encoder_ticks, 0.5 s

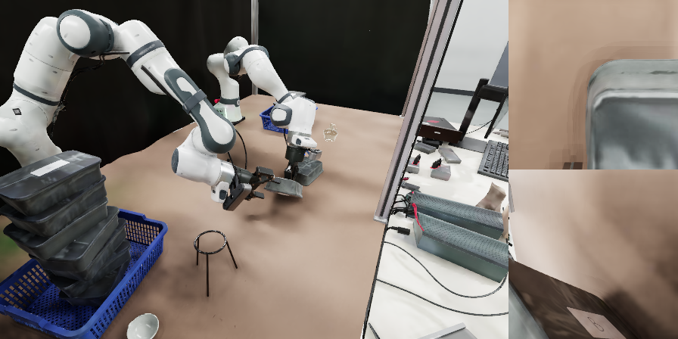R joints 48 36 -20 -113 144 143 -38, 620 -147 89, 57 65 -49, -57 -11 -81, 88. L joints -44 65 10 -62 -38 136 -18, 630 -10 15, 2 -39 -92, 6 -92 39, 0. Camera 948 -853 630, -42 75 -51, 87 49 0
2596,2462,1816,759,3686,3679,1612,88,1553,2786,2164,1347,1611,3595,1841,0

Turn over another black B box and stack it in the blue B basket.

2541,2530,1786,777,3463,3425,1511,88,1548,2780,2151,1347,1608,3604,1850,0
